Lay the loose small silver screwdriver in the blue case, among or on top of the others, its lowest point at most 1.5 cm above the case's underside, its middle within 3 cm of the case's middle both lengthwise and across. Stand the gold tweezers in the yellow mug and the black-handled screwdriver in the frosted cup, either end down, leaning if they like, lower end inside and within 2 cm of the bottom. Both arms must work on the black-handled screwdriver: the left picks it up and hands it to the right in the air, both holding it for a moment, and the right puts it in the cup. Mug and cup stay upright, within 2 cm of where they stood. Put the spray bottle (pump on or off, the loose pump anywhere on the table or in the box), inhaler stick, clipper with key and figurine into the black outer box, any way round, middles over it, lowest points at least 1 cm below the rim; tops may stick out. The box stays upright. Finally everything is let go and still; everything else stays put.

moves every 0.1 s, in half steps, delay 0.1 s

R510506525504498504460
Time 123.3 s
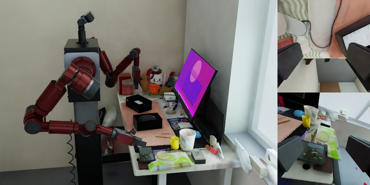C520 R507690584591539512523473407077e378658567 L495690804497600499514500401078e451667799

R523512550507496511460
R539512579509496517465
R549514602511496521484
R556508612510498525494e663592487
R556508612506502530500e687588523
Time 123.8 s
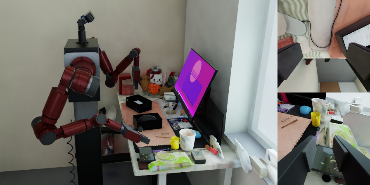C520 R515697606580558516527488405028e401671569 L495690804497600499514500401078e451667799

R560500612500502534500
R560498616501506538500
R562492623501512542500e688500646
R558494620499516548500e684462643
R560492618497516548500
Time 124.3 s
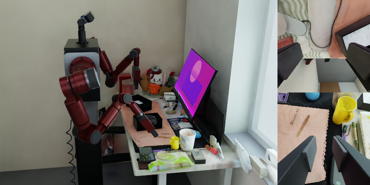C520 R528702635549587507521496402028e448677595 L495690804497600499514500401078e451667799

R554496620498518550500
R549502608499520544500
R543510595497518540500
R530516562498512526500
R520514529499506512500
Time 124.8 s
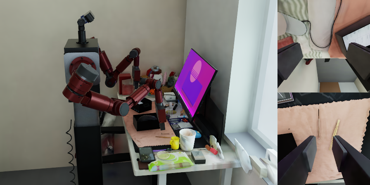C520 R539706660511599501505500400027e477656620 L495690804497600499514500401078e451667799

R507512511500502506500
hold
hold
hold
R502520502
R502540502
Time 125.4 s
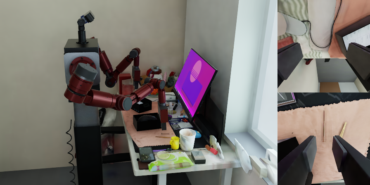C520 R540709662509600500504500400027e480650622 L495690804497600499514500401078e451667799

R498540500
R498534500
R498522500
R498514498
R500506500
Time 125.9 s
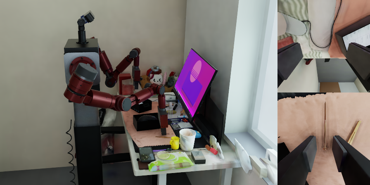C520 R540717662509600501504500400027e479651622 L495690804497600499514500401078e451667799

hold
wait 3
R500502500
R500504500
R500502500500500500473
R500502500500500500473
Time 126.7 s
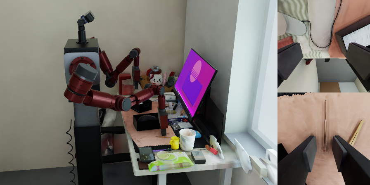C520 R540718662509600500504500400019e479651622 L495690804497600499514500401078e451667799

R500502500500500500490
R498500498500500500495
R498500498500500500495
R500502500500500500495
hold
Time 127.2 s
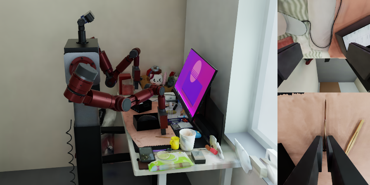C520 R540718662509600500504500400006e479652622 L495690804497600499514500401078e451667799

hold
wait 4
R500494500500500500507
R500486500
R504466504502500498500
R505452510502500496500
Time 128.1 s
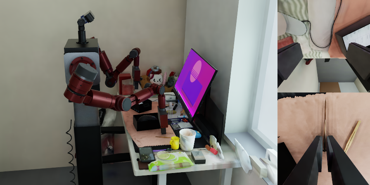C520 R540714663509600501504500400006e480651622 L495690804497600499514500401078e451667799

R514454523507496490500
R520456533511494487500
R530468554517492481500e503502492
R539478577524488474500e501504492
R542486585524488470500
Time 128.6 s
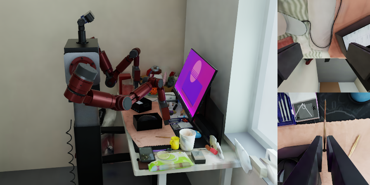C520 R548704676525596516512513402006e479651623 L495690804497600499514500401078e451667799

R539492599528486470500
R528502588524486474500
R521512574520490477500
R516528557513492485500
R513540541507496490500
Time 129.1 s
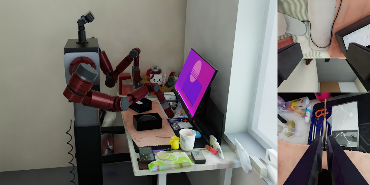C520 R556706698543581539528529408006e476652625 L495690804497600499514500401078e451667799

R510532525504498494500
R503526512
R502518506
R502510504
R500504502500500500514
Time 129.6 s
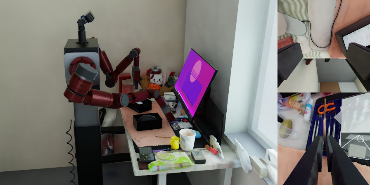C520 R558712702545579541529530409006e476649628 L495690804497600499514500401078e451667799

R500498500500500500509
hold
hold
hold
hold
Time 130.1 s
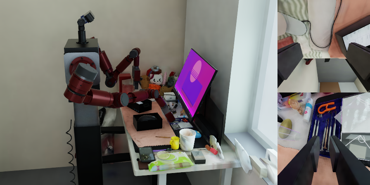C520 R558713702545579541529530409016e476649628 L495690804497600499514500401078e451667799

hold
R498496498
R496490496
R491474489
R487460481498502500500
R483458461496508502510
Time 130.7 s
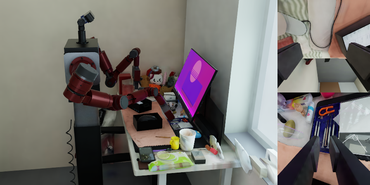C520 R556707700545580540529529409016e475653625 L495690804497600499514500401078e451667799

R476454444494512504510
R469466424490516505500e495536458
R464476407487522507500e495534456
R457490397483524507500
R449498398481524507500
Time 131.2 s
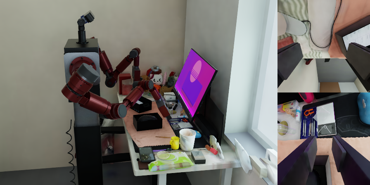C520 R548698680546586524513520403026e472661617 L495690804497600499514500401078e451667799

R438508405481526509500
R432516411481526509500
R441526430483520507500
R452532444487516507500
R472534466492510505500e487514481
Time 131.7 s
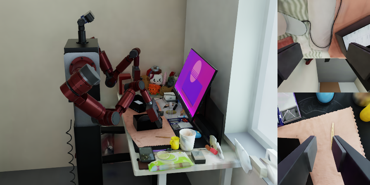C520 R532703655541591497488502401026e464669612 L495690804497600499514500401078e451667799

R491534483496504502500e495510482
R499518490
R498506498
hold
hold
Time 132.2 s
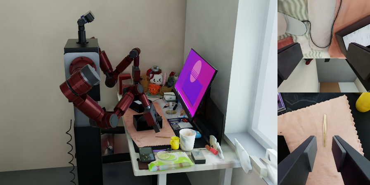C520 R530707653541591494486500401026e462671610 L495690804497600499514500401078e451667799

hold
R504516498500502500500
R508530497500506500500
R508534495
R506532496
R504524496
R502518498
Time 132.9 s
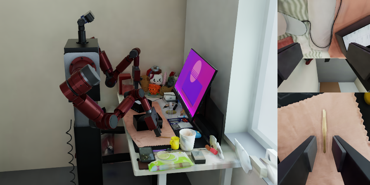C520 R532714652541591493484500401026e462671609 L495690804497600499514500401078e451667799

R500512500
R500508500
R500504498500502502474
R500502498500502502474
R502500502500500500491
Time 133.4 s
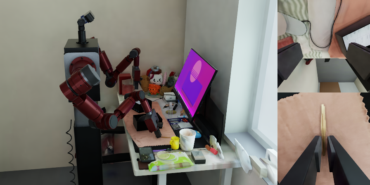C520 R532717652540592493483500401007e461671609 L495690804497600499514500401078e451667799

hold
hold
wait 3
R498492500
R498484500
R498464496508504503497
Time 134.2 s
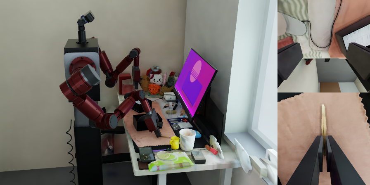C520 R532716652539592493483500402004e462671609 L495690804497600499514500401078e451667799

R498446494516510505497
R505442488527518510497
R509440485539526513497
R514446479545532515497
R516452477551534518497
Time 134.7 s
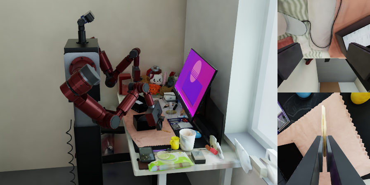C520 R533701648529595514462525411004e465671608 L495690804497600499514500401078e451667799

R518456475551536518497
R518462473551536520497
R520464471551536520497
R520466469549536517497
R520470467549536517497
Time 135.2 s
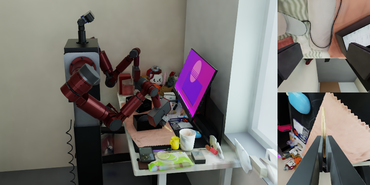C520 R537690641524583550430550450004e467672606 L495690804497600499514500401078e451667799

R520472465549538519497
R520474465549538519497
R521478463549538519497
R521482461549538519497
R521484461547538521497
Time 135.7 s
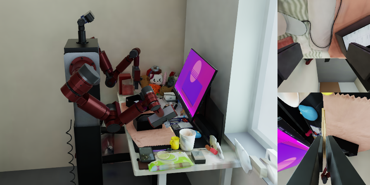C520 R542684633532561573412547498004e466673605 L495690804497600499514500401078e451667799

R521488459547538521497
R521490457547540521497
R519498459544540523497
R519500461545538521497
R514506467537530519497
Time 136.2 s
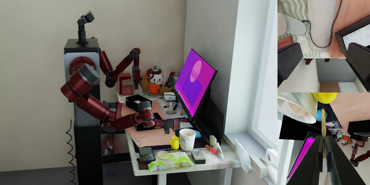C520 R548681622551535579414518548004e462675607 L495690804497600499514500401078e451667799

R512512475527522514497
R509522489516512507497
R504534498506504504497
R504552502
R504566506
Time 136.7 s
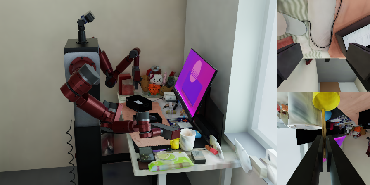C520 R552689618560526576421500562004e459676608 L495690804497600499514500401078e451667799

R502554506
R500540502
R500524500
R500514500
R500508500500500500514
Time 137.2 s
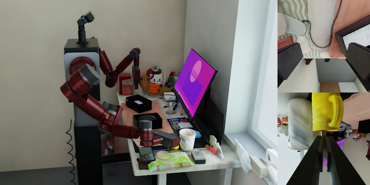C520 R552698619560526576421500562004e457677607 L495690804497600499514500401078e451667799

R500502500500500500510
hold
hold
hold
hold
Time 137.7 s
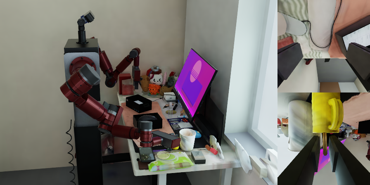C520 R552699619560526576421500562015e457677607 L495690804497600499514500401078e451667799

hold
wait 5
R496496496 L521504489502496496466
R495492492 L544508477503494490466
R485482481496496498500 L569514463503492486483
R476470474492494495500 L588518452505488482500
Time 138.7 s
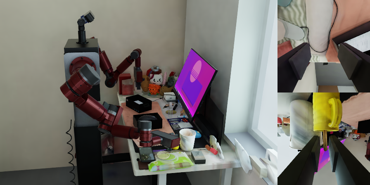C520 R550696617558526577420501560014e458678605 L504692799504600501519501402046e452667796

R478468474483486489530 L592520448507488480500
R479470481473476484530 L596520447505488480500
R487474489461466477514 L596520447505486480500
R490476497452458473500 L596520447507486480500
R494478502450456472500 L594522446507488480500
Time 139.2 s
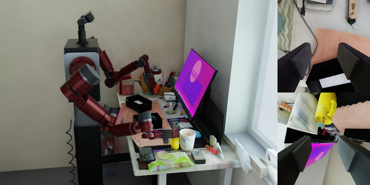C520 R545689614545539581411527537045e462678598 L529697787522597509531502405045e457664788

R498482506450456470500 L596520449505488480500
R499484508450456470500 L589524454505488482500
R499486512450454470500 L581528460505488482500
R501486514450454470500 L556530476503492490500
R501486514450456470500 L533530492502498496500
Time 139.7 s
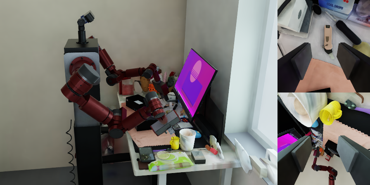C520 R543685616526567570420556476045e473673590 L553705775537591517543500409045e464658780

R501486514450456470500 L516516499
R501486514448454470500
R501486514448454470500
R501486514450454470500
R501486516450454472500
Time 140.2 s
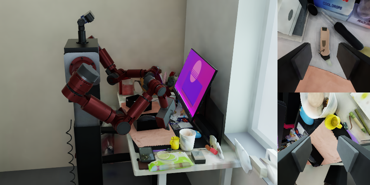C520 R543682620524589538465544417045e480667588 L556707775538591518543500410045e465656779

R503486516450456472500
R503486516452456471500
R501486516452456473500
R501490512463468479500
R501492508475478484500
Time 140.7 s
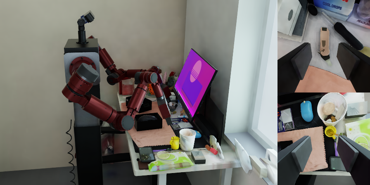C520 R544678625538592509509506401045e484663589 L556707774538591518543500410045e465656779

R500496502486488493500
hold
hold
hold
L508514503500502500500
L514530505500506500500
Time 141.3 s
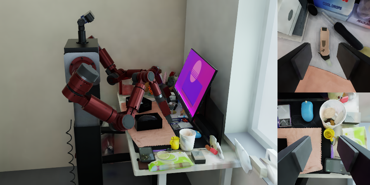C520 R544677625540591506515500401045e484662588 L556708774538591518543500410045e465656779

L513534509
L513532509
L510522507500502502500
L506514504
L504510504
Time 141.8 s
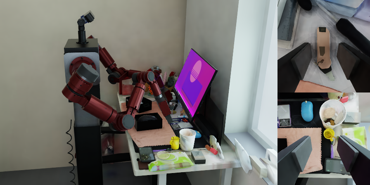C520 R544677625540591506515500401045e484662588 L560716776538591516540500408045e467654780

L502508502
L502504502500500500465
L500500502500500500465
L500500500500500500483
L500502500500500500487
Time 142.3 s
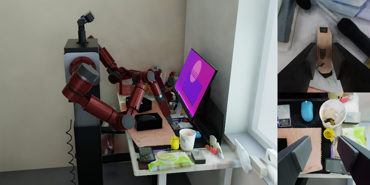C520 R544677625540591506515500401045e484662588 L560717776538591516540500408024e467654780

L498502502500500500487
L500500502500500500487
hold
hold
hold
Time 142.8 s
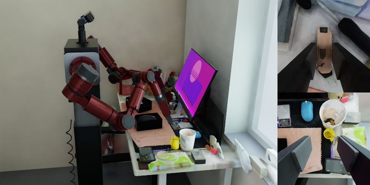C520 R544677625540591506515500401045e484662588 L560717776538591516540500408024e467654780

L498494500
L498486498
L486468495500496500490
L474452494500492500490
L447444488498474498490
L421436484496456498490
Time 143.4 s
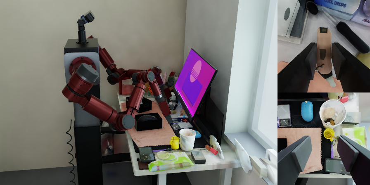C520 R544677625540591506515500401045e484662588 L553706776536591521550500413024e464657777

L411448478494448500490
L411458480496442500490
L413466480496442500490
L413470480496442500490
L415478482498442500490
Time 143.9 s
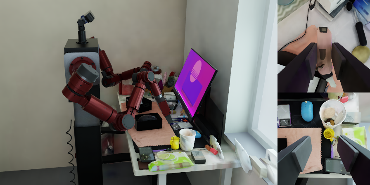C520 R544677625540591506515500401045e484662588 L528694773520591535589499454024e458662765

L419484484498442500490
L426492491500442502490e490500475
L432500495500442502490e495498486
L443506506502442500490
L451514511502440500490
